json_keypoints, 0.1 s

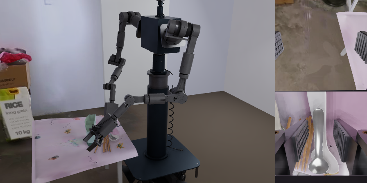R 357 -64 24, 25 42 -87, -96 -3 -29, 32. L 611 427 227, 75 -2 -66, 0 -100 3, 81. Base. Head 0 60. Camera 812 1653 967, -35 -87 -34, -93 37 0
{"right": {"points": [326.2, -113.7, 129.1, 381.4, -63.0, 31.9, 332.1, -64.5, 16.8]}, "left": {"points": [521.3, 429.4, 306.5, 611.1, 377.0, 228.4, 610.8, 477.5, 225.2]}, "base": [0.0, 0.0, 0.000], "head": [0.000, 1.045]}

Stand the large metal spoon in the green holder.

{"right": {"points": [326.3, -113.5, 129.2, 380.6, -62.9, 31.6, 332.9, -64.4, 17.0]}, "left": {"points": [521.2, 429.3, 306.5, 611.2, 377.1, 228.4, 610.6, 477.6, 225.3]}, "base": [0.0, 0.0, 0.001]}
